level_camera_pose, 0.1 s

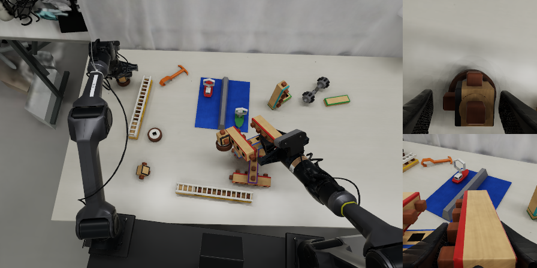R 220 776 328, -40 45 80, 90 3 44, 43. L -299 905 633, -3 96 26, 100 0 9, 63. Camera 950, 2 92 39, 100 -2 0
R555694332460545580590503544043 L425726408497596526600500509063

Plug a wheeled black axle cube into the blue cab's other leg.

R555694332460545580590503544000 L425727409497596526600500510063
